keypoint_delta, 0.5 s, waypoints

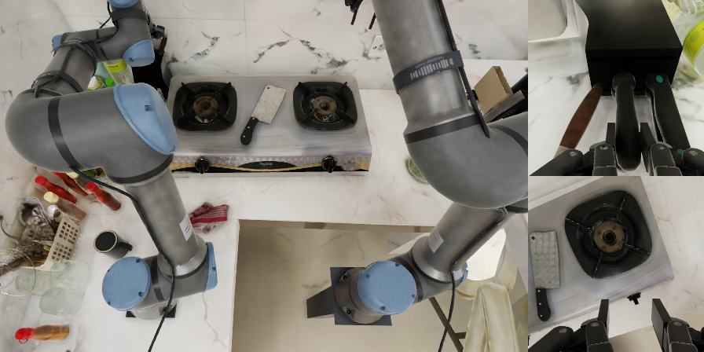R 247 452 657, 1 100 1, 94 0 -35, 38. L -380 665 866, -17 82 54, -98 -21 2, 23. Camera 941, 2 89 46, 100 -2 0

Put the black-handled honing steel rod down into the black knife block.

R501500501503500497494501499 L499502500487498500514504500
